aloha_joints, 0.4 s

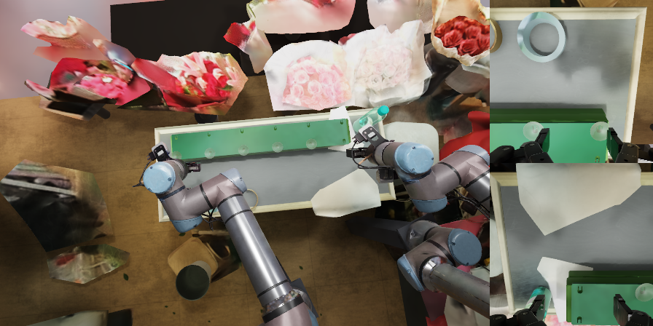R joints 95 -99 122 -125 -96 26, 438 -157 209, 25 -9 -96, 35 94 0, 79. L joints 92 -70 91 -123 -95 23, 659 440 194, 22 -8 -97, 35 94 0, 68. Camera 444 295 1176, 13 -6 -99, -43 -90 0
[1.610, -1.230, 1.591, -2.143, -1.659, 0.398, 0.78, 1.666, -1.737, 2.124, -2.188, -1.679, 0.455, 0.91]

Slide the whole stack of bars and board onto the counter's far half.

[1.613, -1.234, 1.583, -2.133, -1.661, 0.401, 1.00, 1.662, -1.744, 2.119, -2.176, -1.677, 0.451, 0.99]
